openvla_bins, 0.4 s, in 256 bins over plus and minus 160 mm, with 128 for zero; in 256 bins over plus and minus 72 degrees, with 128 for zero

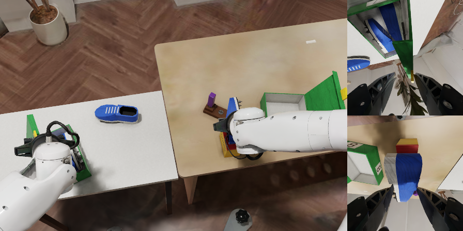R 193 18 1030, 4 -9 100, -99 13 5, 50. L -382 60 933, -47 -21 86, -88 9 -46, 44. Camera 1051, 0 -48 -88

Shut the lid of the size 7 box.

173 120 131 128 130 129 27 149 130 154 125 118 138 142
